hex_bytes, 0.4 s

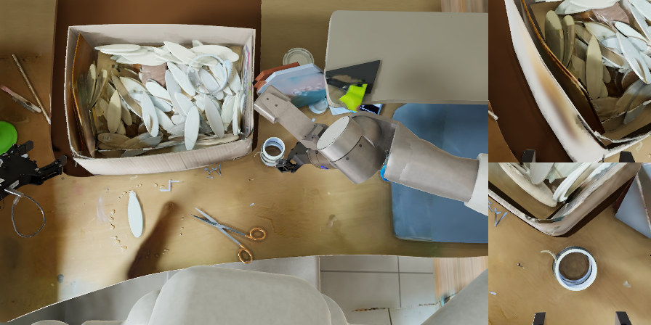R 94 948 244, -26 94 22, 66 0 75, 57. L -382 918 231, 38 66 65, 90 -12 -42, 70. Camera 1080, 0 97 23, 100 0 0

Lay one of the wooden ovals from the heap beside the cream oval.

8008008008008008002B58A087D8CD7EC7947B86BE
